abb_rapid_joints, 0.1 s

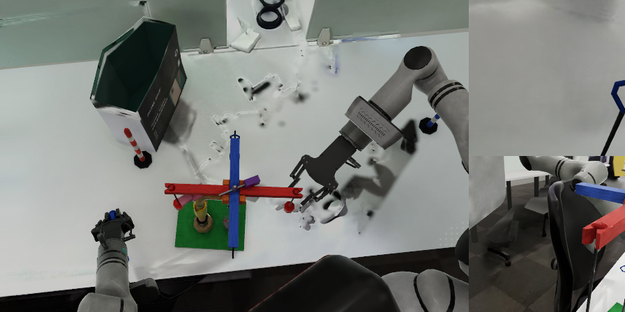R joints 21 83 -96 -47 113 104 -119, 247 -194 199, -12 88 -45, 99 16 5, 34. L joints -19 -110 123 78 -4 -37 -220, 464 150 50, 69 -17 -70, 25 97 0, 21. Camera 124 49 1017, 30 -20 -93, -57 -82 0
T_ROB_R: MoveAbsJ [21.4,83.0,-96.0,-46.6,113.2,103.8,-119.2], vmax, fine, tool0;
T_ROB_R: g_MoveTo 34.1;
T_ROB_L: MoveAbsJ [-19.5,-109.7,122.8,77.7,-3.7,-36.8,-219.5], vmax, fine, tool0;
T_ROB_L: g_MoveTo 20.5;

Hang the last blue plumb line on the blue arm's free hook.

T_ROB_R: g_MoveTo 34.7;
T_ROB_L: MoveAbsJ [-19.9,-98.7,123.2,86.0,-22.5,-39.3,-216.6], vmax, fine, tool0;
T_ROB_L: g_MoveTo 0.0;
